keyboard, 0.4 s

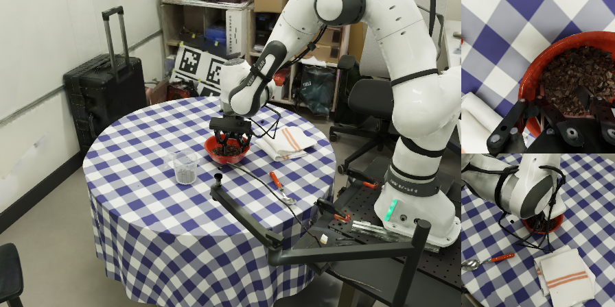R 10 830 1277, 0 100 0, -97 0 23, 49. Camera 855, 0 55 84, 100 0 0

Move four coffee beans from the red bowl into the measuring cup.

> x40
